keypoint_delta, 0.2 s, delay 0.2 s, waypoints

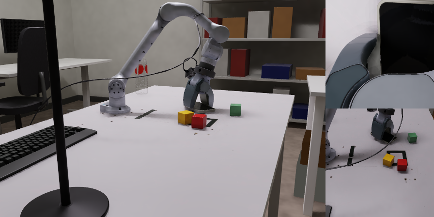R 126 289 1244, -35 93 -14, 86 38 34, 74. Camera 304, 0 23 97, 100 1 0

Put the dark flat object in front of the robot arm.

R500501500492496497505502502
